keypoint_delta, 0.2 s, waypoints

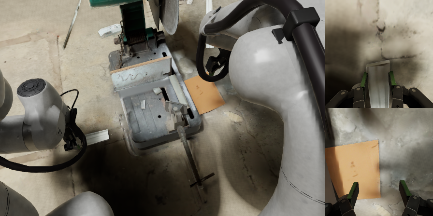R 207 769 619, -13 99 -1, 94 13 32, 79. L -338 828 362, -1 100 0, -26 0 96, 42. Camera 846, -2 86 52, 100 3 0

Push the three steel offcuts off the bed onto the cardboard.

R502452479493498503502500505 L501493500512500462491500539
